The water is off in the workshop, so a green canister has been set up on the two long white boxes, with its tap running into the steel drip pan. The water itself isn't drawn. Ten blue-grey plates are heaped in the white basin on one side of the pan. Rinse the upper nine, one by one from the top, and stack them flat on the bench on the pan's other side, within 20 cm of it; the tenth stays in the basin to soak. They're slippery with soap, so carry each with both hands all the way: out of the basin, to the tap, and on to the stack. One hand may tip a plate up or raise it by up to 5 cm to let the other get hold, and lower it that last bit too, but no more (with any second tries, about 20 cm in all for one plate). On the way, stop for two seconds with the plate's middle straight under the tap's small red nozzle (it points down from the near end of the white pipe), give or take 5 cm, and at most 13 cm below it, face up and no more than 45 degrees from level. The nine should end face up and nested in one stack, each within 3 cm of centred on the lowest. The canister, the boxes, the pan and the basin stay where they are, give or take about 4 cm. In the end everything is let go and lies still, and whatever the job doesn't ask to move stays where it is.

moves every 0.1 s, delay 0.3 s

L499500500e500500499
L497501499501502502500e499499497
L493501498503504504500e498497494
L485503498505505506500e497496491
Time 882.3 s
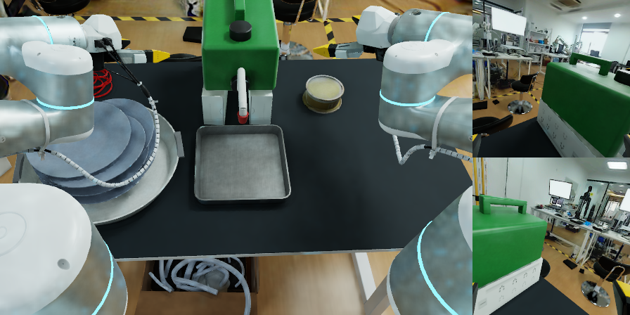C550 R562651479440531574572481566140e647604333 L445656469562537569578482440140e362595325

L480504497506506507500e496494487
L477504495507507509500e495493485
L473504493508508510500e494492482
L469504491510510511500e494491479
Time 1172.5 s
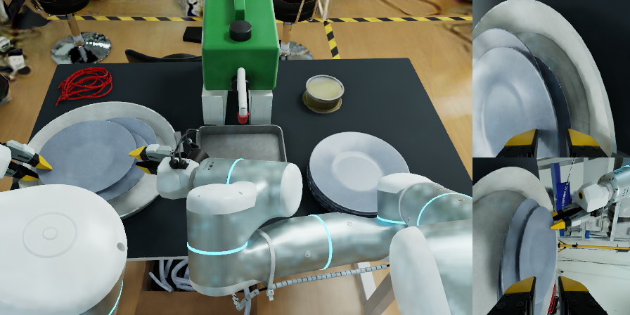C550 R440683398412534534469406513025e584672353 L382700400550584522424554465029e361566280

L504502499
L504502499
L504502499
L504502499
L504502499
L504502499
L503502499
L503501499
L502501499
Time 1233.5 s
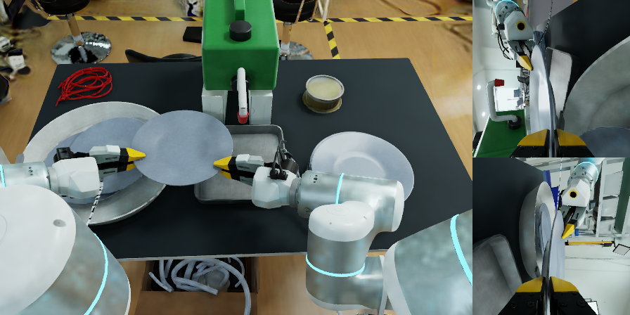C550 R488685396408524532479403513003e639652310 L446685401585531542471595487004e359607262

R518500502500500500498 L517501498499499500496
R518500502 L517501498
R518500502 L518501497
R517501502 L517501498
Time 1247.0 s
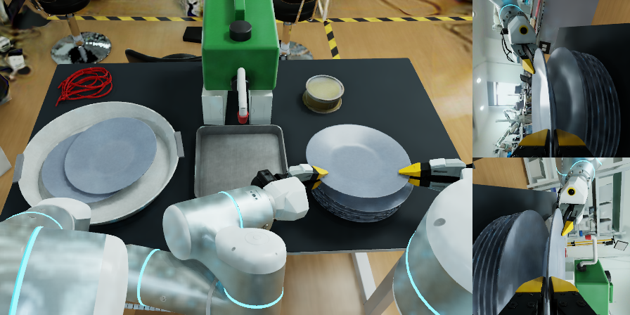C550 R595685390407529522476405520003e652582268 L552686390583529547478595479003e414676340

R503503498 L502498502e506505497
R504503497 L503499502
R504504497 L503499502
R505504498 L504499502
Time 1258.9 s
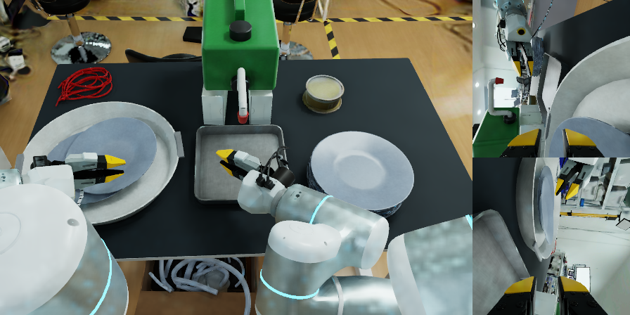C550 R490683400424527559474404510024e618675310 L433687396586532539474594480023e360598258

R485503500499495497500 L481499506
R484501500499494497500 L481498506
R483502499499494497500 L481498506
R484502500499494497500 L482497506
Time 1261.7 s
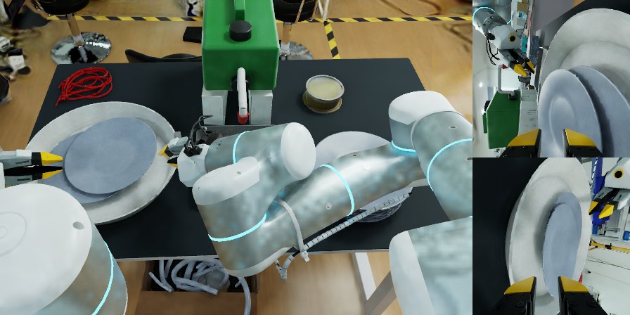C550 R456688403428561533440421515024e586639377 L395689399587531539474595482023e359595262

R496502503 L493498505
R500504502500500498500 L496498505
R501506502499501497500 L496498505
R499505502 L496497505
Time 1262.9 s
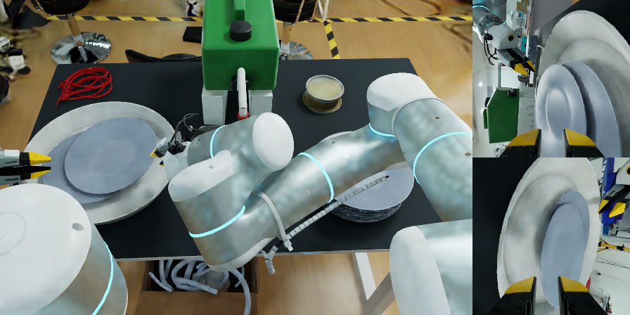C550 R452690403433567532434427517024e576634382 L388690400587531539474595482023e358596264

R499503503500501498500 L496498505
R501506502 L496498505
R500504503500501498500 L496498505
R501505502 L497497505
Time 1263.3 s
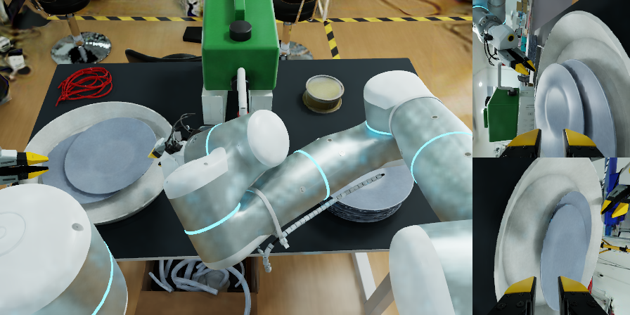C550 R451691403435569531433428518024e574634383 L386690400587531539474595482023e358596265

R501503502 L499497505
R503503502 L501497504
R503503502 L501497504
R502503502 L501497503
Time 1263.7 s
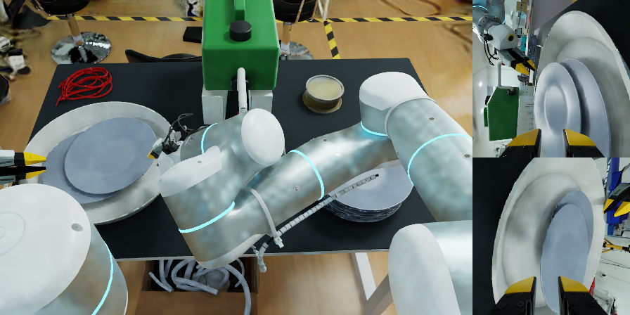C550 R450692404436570531432429519024e572634383 L385690400587531539474595482023e358596265

R502503502 L501498503
R502503502 L500498503
R503503502 L500498503
R502503502 L500498503
R502503502 L501498502
R502502502 L501498502
R503503502 L500498502
R502503501 L500499502
R502503501 L501499502
R502502501 L501499501
R503503502 L500498501
R502503502 L500498501
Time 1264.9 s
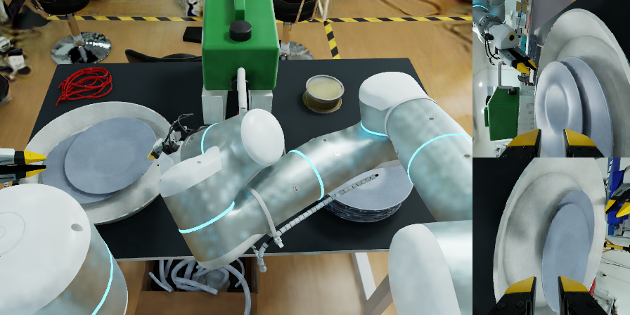C550 R450692404436570531432429519024e572634383 L385690401587531539474595483023e358596266

R502503501
R502502501
R502503501
R502503501
R502503501
R502503501
R502503501
R502502502
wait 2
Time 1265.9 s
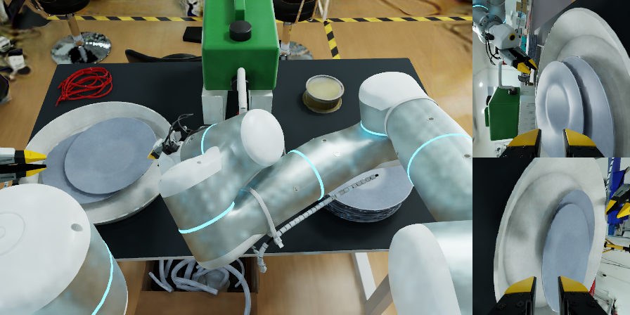C550 R450692404436570531432430519024e572634383 L385690401587531539474595483023e358596266

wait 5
R497500500497500492500
R495500501495501485500
R490490505497502489500
R494497502497502493500
R496510499498500495500
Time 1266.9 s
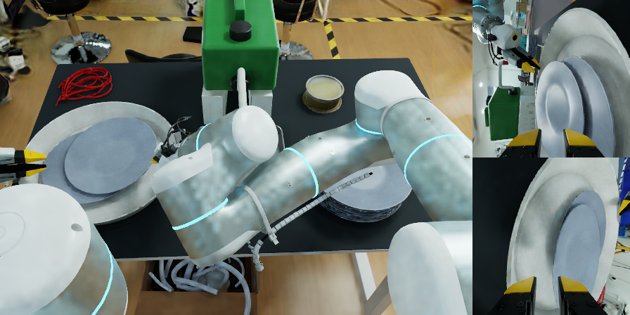C550 R451694403443577529426437521024e568634384 L385689401587531539474595483023e358596266

R494511501
R495513501
R495511501
R494509500
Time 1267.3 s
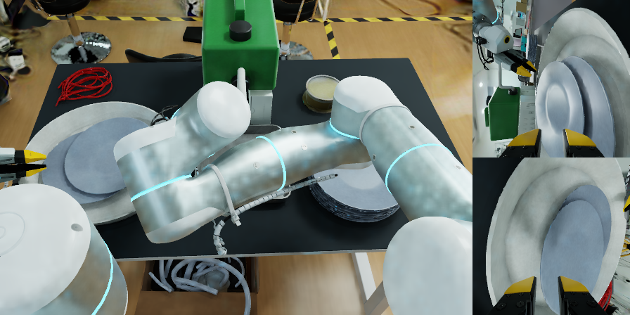C550 R448693405450582528421444523024e557637383 L385689401587531539474595483023e358596266

R495508500
R495508500
R496507500
R496506500
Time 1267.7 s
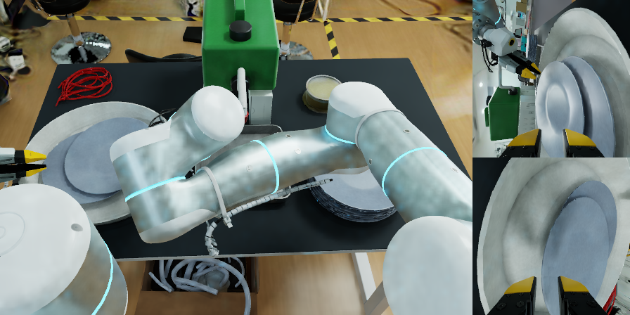C550 R446696406451582528420444524024e555640382 L385689401587531539474595483023e358596266

R496506500
R497505499
R497504499
R496504499
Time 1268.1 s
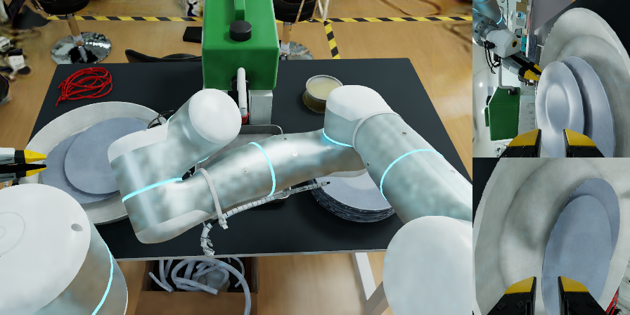C550 R445698407451582528420444524024e555641381 L385689401587531539474595483023e358596266

R495505500
R496505499
R496505499
R496505499
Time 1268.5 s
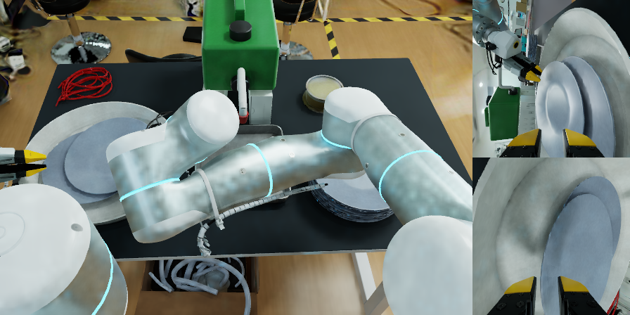C550 R444700407451582528420444524024e554642381 L385689401587531539474595483023e358596266

R496505500
R496505500
R496504500
R497503498
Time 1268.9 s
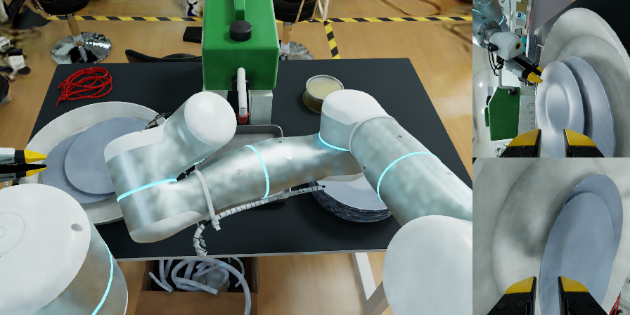C550 R443701408451582528420444524024e553643380 L385689401587531539474595483023e358596266

R498502498
R498501498
R498501498
R499501498
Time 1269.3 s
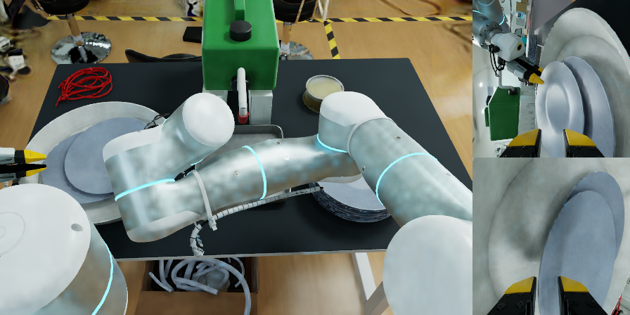C550 R442702408451582528420444524024e552644380 L385689401587531539474595483023e358596266

R499501498
R499501498
R499501498
R499501498
R499501498
R499501498
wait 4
R500500500500500500476 L500501500500501500506
R500500500500500500476 L500501500500501500506
R500496500501500504480 L500501501
R500492500501500507480
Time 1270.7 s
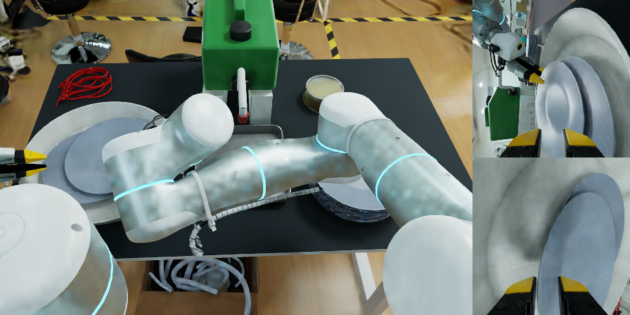C550 R442702408451582528420444524023e552644380 L385689401587531539474595483024e358596266

R502491500502499507481
R501488501502500507482
R501490501502500506484
R501493501501500504486
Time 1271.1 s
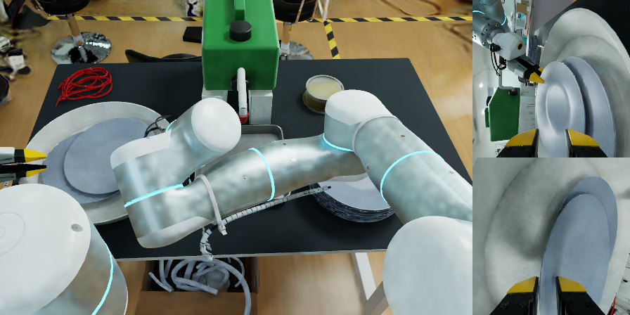C550 R441701408446579529424439523018e556643381 L385689401587531539474595483028e358596266

R501494501502500506487 L501500500
R500492502502500509487
R502496500502499508490
R501495500502499508491
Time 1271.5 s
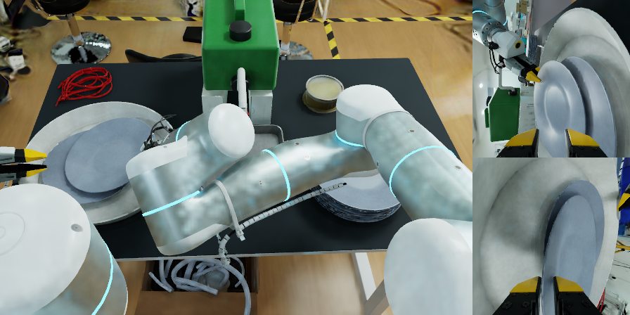C550 R441698408439573530429433522013e562641381 L385689402587531539474595483028e358596266

R501496499501500505492
R501497499500500505493
R499494500501500507493 L501500500
R501497500501500507494e517516488
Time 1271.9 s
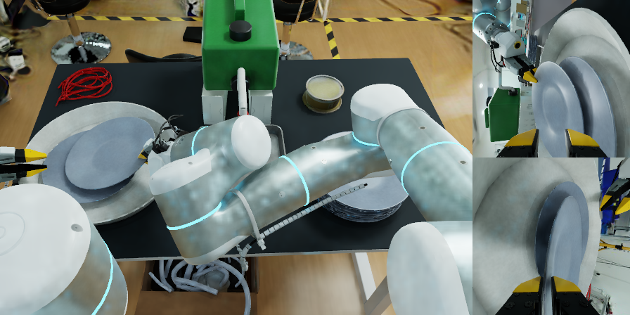C550 R441696408431565532437425519008e570640381 L386689401587531539474595483028e358596266

R501498499501500508495
R500496500501500508500
R502499501501501510500 L500499500
R501496502502501514500 L501499500
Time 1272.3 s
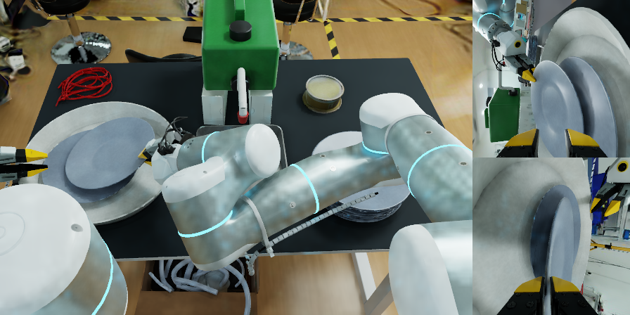C550 R441693408425558532444419517005e575645377 L386689402587531538474595483028e358596266

R504501502501501512500
R504502502501501514498
R501497503503501517498 L500499500
R506503504501502512498
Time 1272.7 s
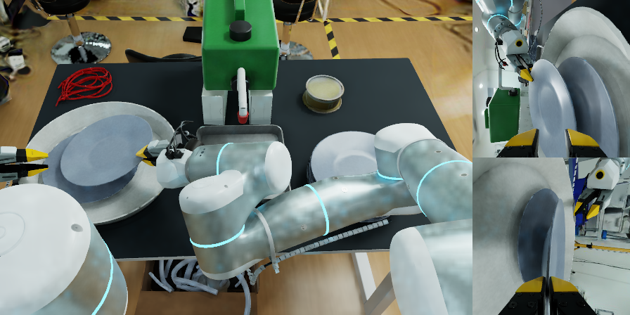C550 R440692407417545533457411514003e584657367 L386689402587531538474595484028e358596266

R508508504499502505498 L501499500
R503498505
R500494504
R500495503
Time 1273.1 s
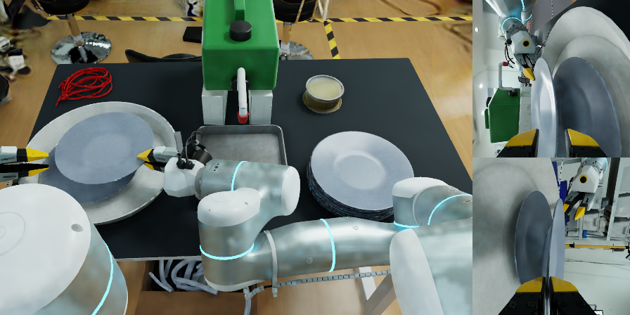C550 R441693407410529534473404511003e592672349 L387689402587531538474595484028e358596266

R500496502
R500496502
R500497502
R500497501
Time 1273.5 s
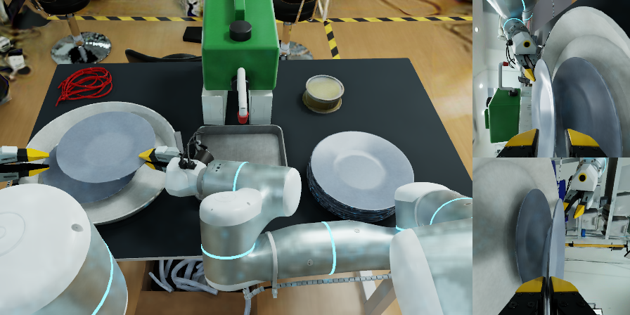C550 R441693407410528534475404511003e592673347 L387689402587531538474595484028e358596266

R500497501
R500498501
R500498501
R500498501
R500498501
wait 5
L504501502
L508502504
L511502504500500501500
L512502504
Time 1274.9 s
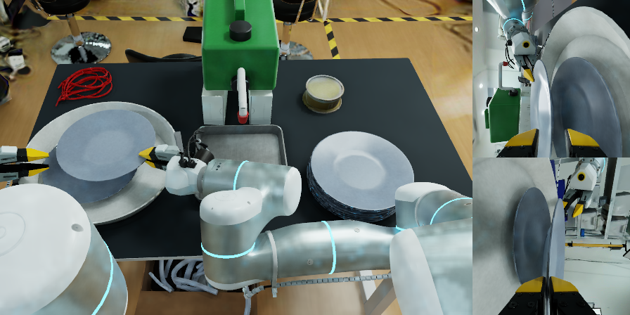C550 R441692408410527534475404511003e592673347 L387689402587531538474595483028e358596266

L512501503
L510501504
L510502504499501500500
L510502503
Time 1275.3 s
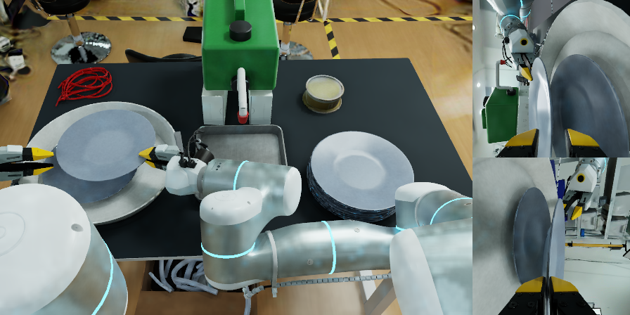C550 R441692408410527534475404511003e592673347 L389690403586532539472595483028e358596266

L509501503
L507501502
L506501502500500501500
L506502502
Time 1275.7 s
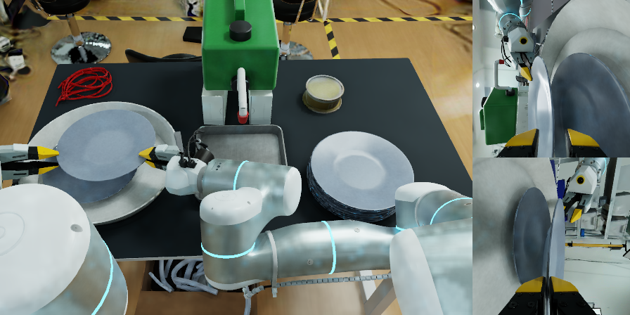C550 R441692408410527534475404511003e592673347 L392690404586533539472594482028e357596267

L507501501
L505502501
L506502502
L507502502
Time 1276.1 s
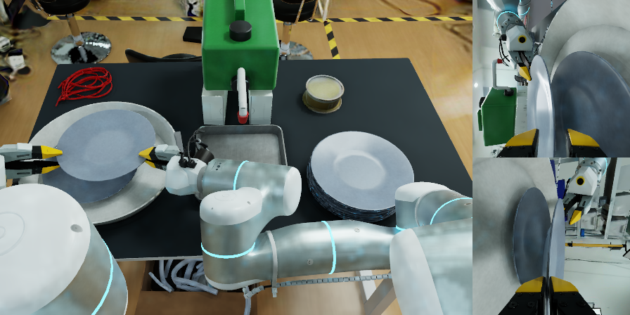C550 R441692408410527534475404511003e592673347 L393691405586534539471594482028e357596267

L508502502
L507502502
L507502502
L507502502
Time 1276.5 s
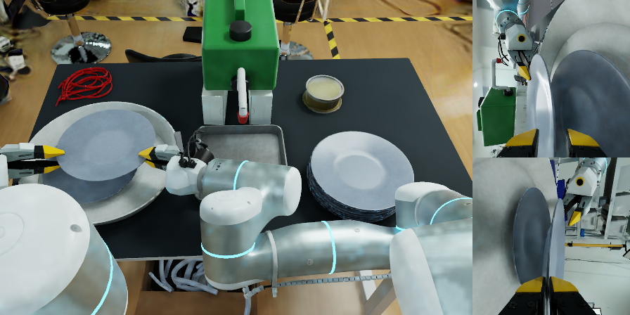C550 R441692408410527534475404511003e592673347 L394691405586534539471594482028e357597267

L506502501
L505502501
L503502501
L503501500
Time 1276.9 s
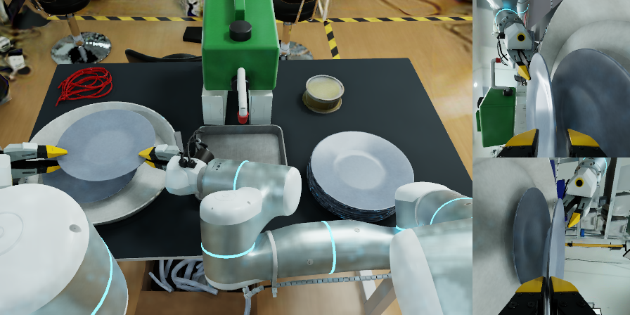C550 R441692408410527534475404511003e592673347 L396691406586534539471594482028e357597268

L502501500
L502501500
L502501500
L502501500
L502501500
L502501500
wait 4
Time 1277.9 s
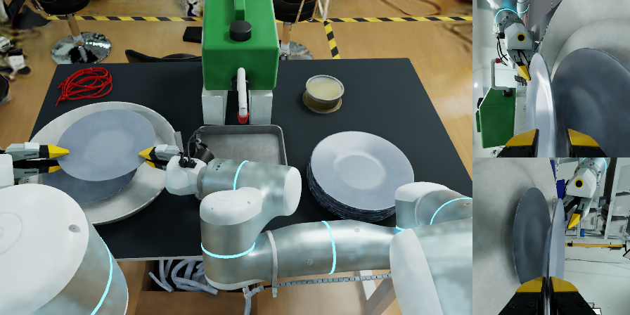C550 R441692408410527534475404511003e592673347 L397692406586534539471594482028e357598268

L500500500500500500471
L500500500500500500471
R500499500 L500500500500500500485
L500499500500500500496
R505498499 L506498499500500500495
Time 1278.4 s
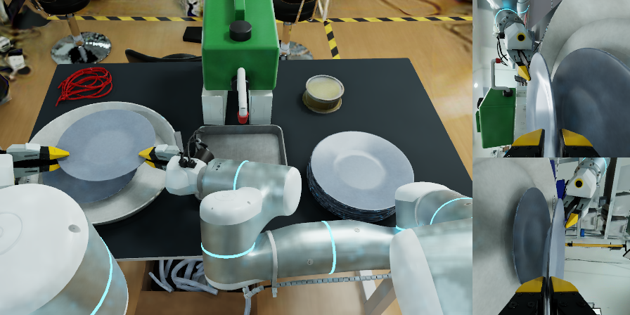C550 R441692408410527534475404511003e593673347 L397692406586534539471594482010e357598268

R511497498 L512497499500500500495
R515496498 L516496498
R514496497 L515495497
R514496497 L515495497
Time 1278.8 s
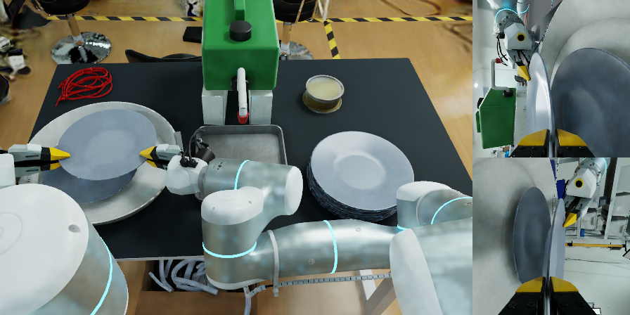C550 R442691408410528534475404511003e594672347 L398691407586533539471594482005e357598268

R514496497 L515495497
R514496497 L515495498
R514497497 L515495497501500500495
R509498498 L510497498
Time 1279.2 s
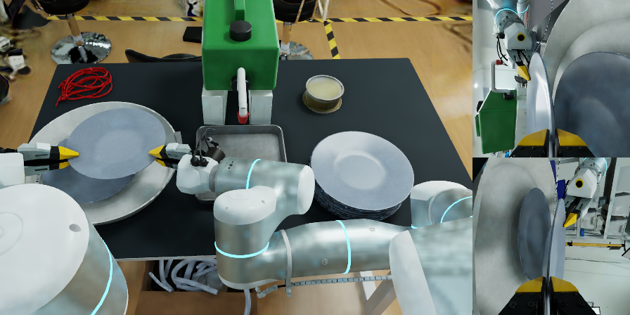C550 R448690408410528534474404510003e600670346 L404690406586533539471594483005e357597267

R509499498 L510497498
R512499498500500501498 L512498498
R515499497e514501485 L516498498
R515500497 L516498497501500500496
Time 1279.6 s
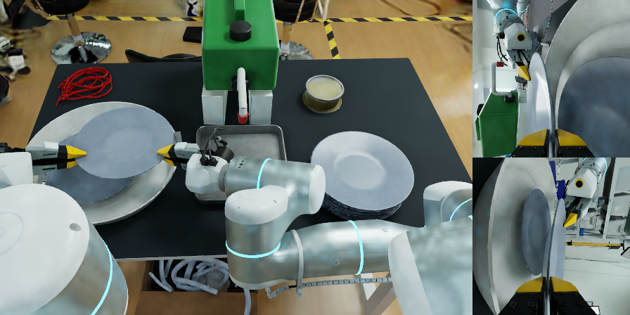C550 R453689407410527534475404510003e605668344 L409689406586533539471594483005e358597265

R515499498 L516497497
R515499498500501501498 L516497497
R516499498 L517497498
R516500498 L517498497500500501496
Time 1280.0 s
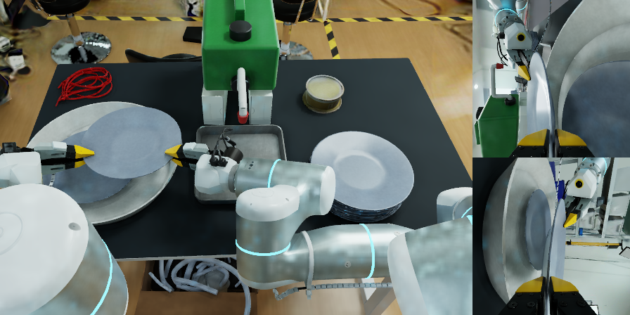C550 R458688407410527534475404510003e610667340 L414688405586533539471594484005e358598265

R511499498 L512499497
R511499498 L512498497
R513499499501500501498 L514498498
R516498498 L517498497
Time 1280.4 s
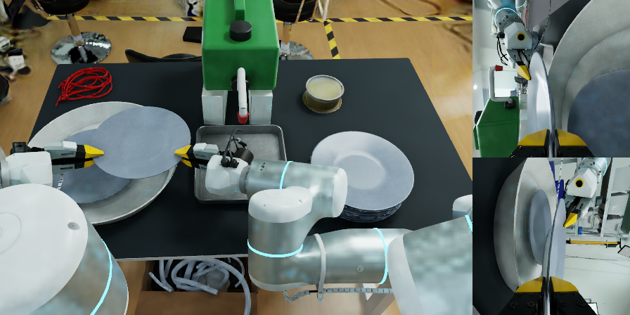C550 R464688406410526535476403510003e615666336 L420687405585534539470594484005e358598264

R516499498e517492488 L517498497
R516499498 L517498497501500499496
R515503499 L516499497
R515500499 L516499496
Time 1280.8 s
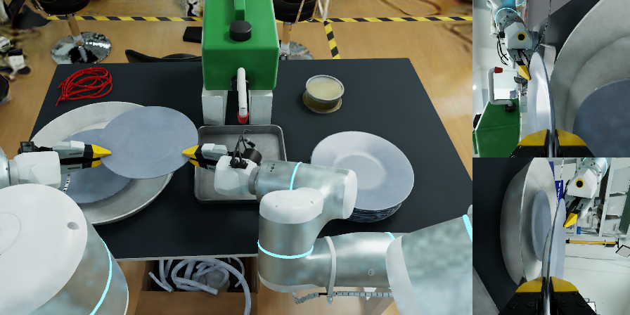C550 R468688406410525535476403509003e619665332 L424687405585534539469594484005e358599264

R516498499 L517498497
R512499499 L513498497
R512499499500499500498 L513499497
R514499500 L515499497
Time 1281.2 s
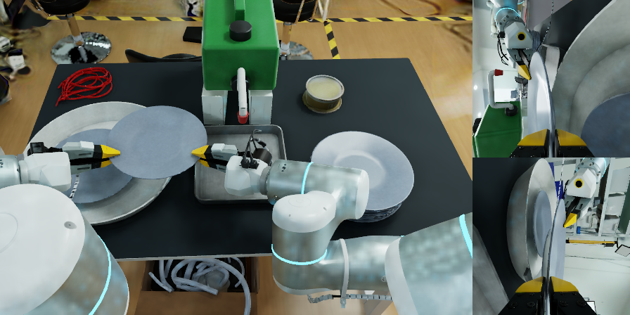C550 R475687405410525535476403509003e626661328 L430686404585533540470594485005e358600263

R517499500 L518498497
R517499500 L518498497500500499496
R517499500 L518498497
R517499500 L518498497
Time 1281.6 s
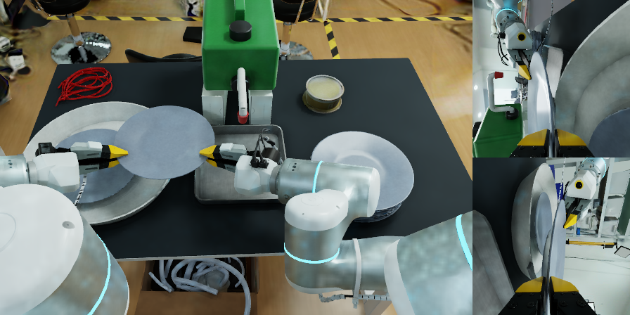C550 R480686405409525534476403508003e631657324 L435686404585533540470594485005e358602263

R517499500 L518498497500500499496
R517499500 L518498497e501509499
R517499500499500501498 L518498496
R517499500 L518498496501499499496
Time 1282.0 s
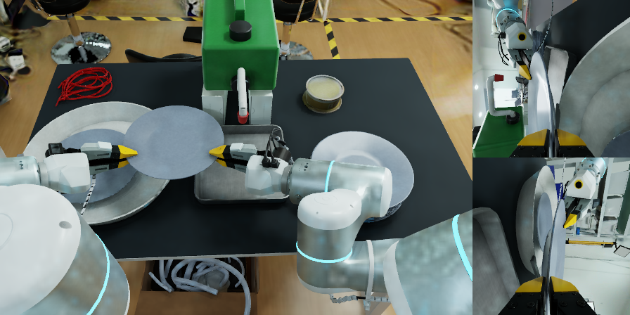C550 R485686405409525534476403508003e635653319 L441685403585533541471594485004e358604264

R517498500e512485490 L518498496
R517498499500500500498e511484491 L518498496
R515496499 L517497497
R516498500 L517498497
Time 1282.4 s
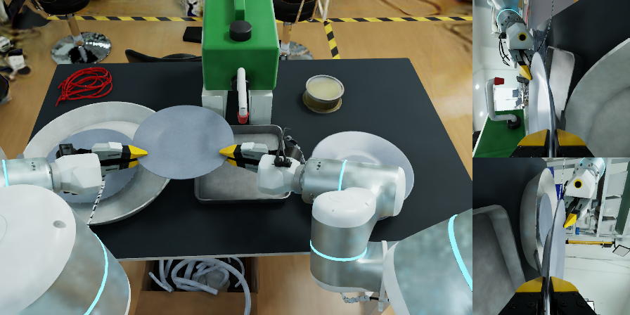C550 R492685405409525533477403508003e640649313 L447684403585532542471595485004e358607264

R517499499 L517499497
R517498499500500500498 L518498497500500499496
R511499500 L512499497
R511499500 L512499497
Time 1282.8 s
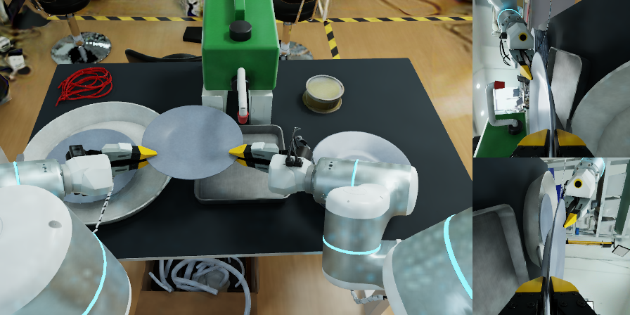C550 R497685404409525533477403508003e644644310 L453684402585532542472595486004e358610264

R513499500 L514499497
R517499500499500500498 L518499497500500500497
R517499500 L518498497
R517498500 L518498497499500499496
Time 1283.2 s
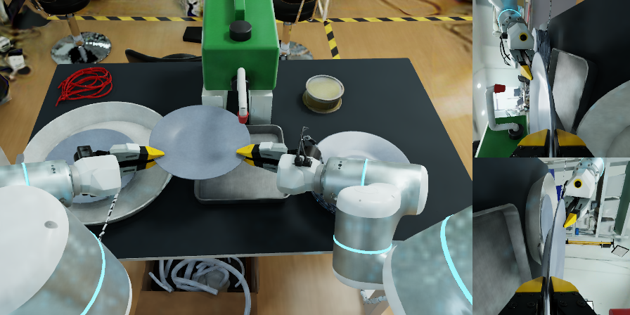C550 R501684404409525532477403508003e646641306 L457683402585531543472595486004e358612265

R517498499500500500498 L517498497
R517499499 L518498497500500500496
R517499500 L518498497
R511500500 L512499497
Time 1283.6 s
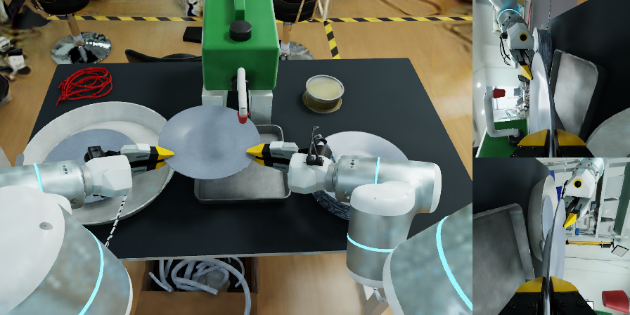C550 R508683404408525531476403508003e649634301 L463683401585531543473595485004e358615268

R511499500 L512499497
R513499500 L513499497
R515499500500500500498 L516499497
R514499500 L515499497500500499496
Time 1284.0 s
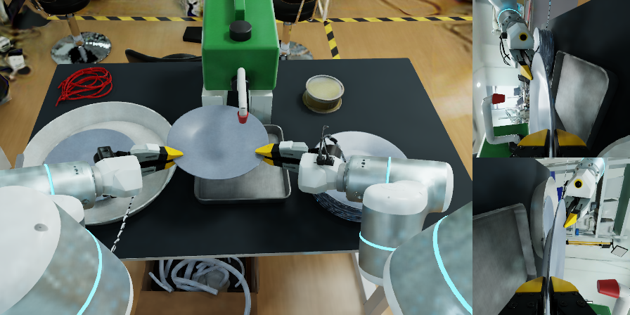C550 R512683403408525531476403507003e651630297 L468682401584531544472595485004e358618271

R513499500 L513499497
R511500500 L512499497
R510500500 L511499498
R510500500 L510499498
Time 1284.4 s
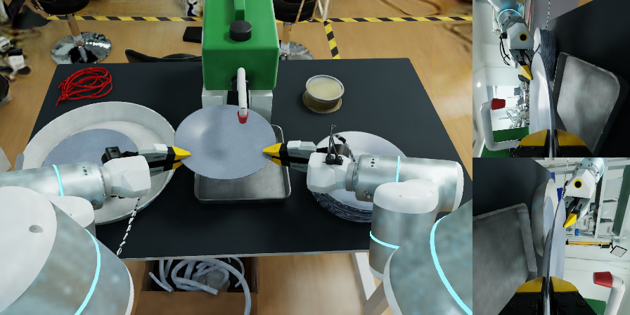C550 R517682403408525531476403507003e653626294 L473682400584531544473595485004e358621273

R509500500 L510499498
R508500500 L509500498
R507500500 L508500498
R506500500 L507500498
